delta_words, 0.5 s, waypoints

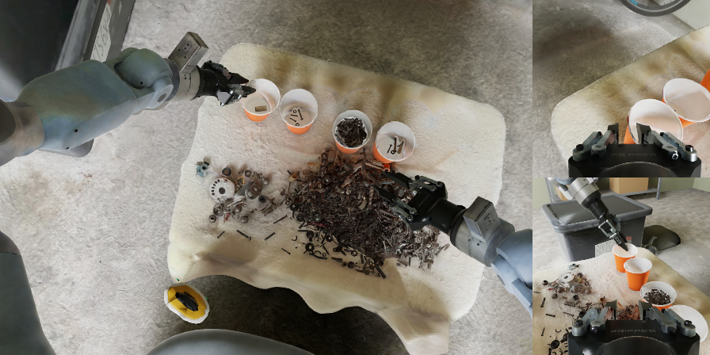R 203 1131 309, -63 54 57, 67 0 74, 30. L -35 1232 535, 58 77 28, 58 -14 -80, 25. Camera 1302, 0 96 27, 100 0 0

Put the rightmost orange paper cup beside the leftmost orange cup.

R right 0 tipaway 0 open 1 L left 17 up 47 near 21 tipnear 1 ccw 2 tipleft 1 open 1
